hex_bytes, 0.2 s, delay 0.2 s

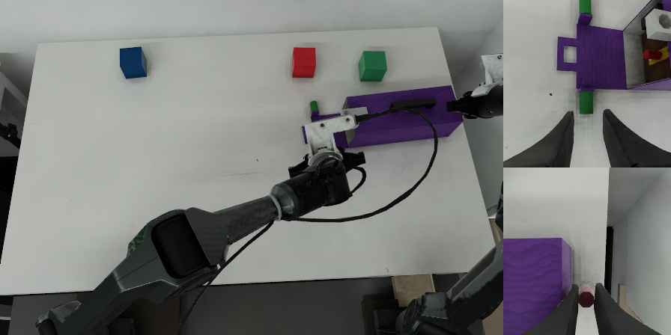R 453 787 450, -2 91 41, 100 -1 8, 13. L 150 801 336, 14 83 53, 97 -23 11, 25. Camera 853, 0 93 37, 100 0 0

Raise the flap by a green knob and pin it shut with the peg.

800800800800800800FFF7FF7FD803800800800B6C
